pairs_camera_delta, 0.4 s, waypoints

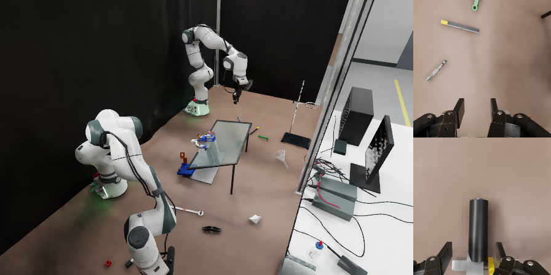R -207 597 973, 3 79 61, 1 61 -79, 62. L 226 -275 1781, -3 78 62, -45 54 -71, 39. Camera 1122, 0 -80 -60

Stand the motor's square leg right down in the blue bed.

R: position x=+2 y=+16 z=+7 rotation rx=-0.7 ry=+0.2 rz=-0.2 grip=+1 | L: position x=+0 y=+0 z=+0 grip=-1
